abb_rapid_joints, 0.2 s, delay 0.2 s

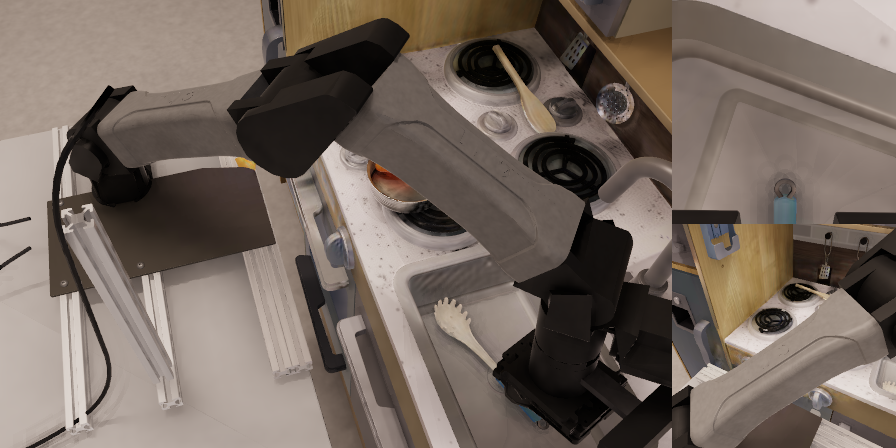R joints -44 151 123 -52 5 26, 365 -341 14, 6 -18 -98, -94 -34 0, 11. Camera 101 -533 675, 17 56 -81, 96 -29 0
MoveAbsJ [-43.5,150.7,123.2,-52.4,5.3,26.4], vmax, fine, tool0;
g_MoveTo 10.8;

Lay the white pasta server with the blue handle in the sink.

MoveAbsJ [-44.0,151.1,124.2,-51.9,6.2,27.2], vmax, fine, tool0;
g_MoveTo 0.0;
